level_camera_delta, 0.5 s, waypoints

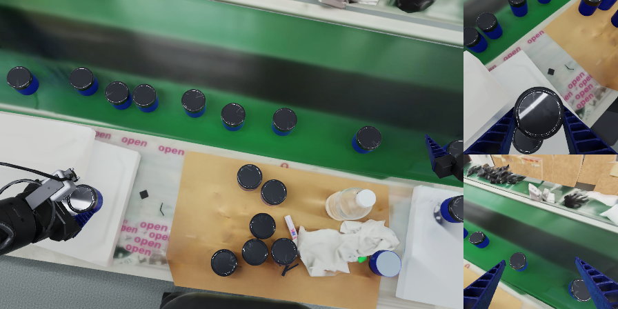R 428 787 214, -25 56 79, 96 1 29, 103. L -303 870 90, 45 82 36, 62 0 -78, 59. Camera 1023, 0 98 21, 100 0 0

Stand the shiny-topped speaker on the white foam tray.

L371520484500444500485
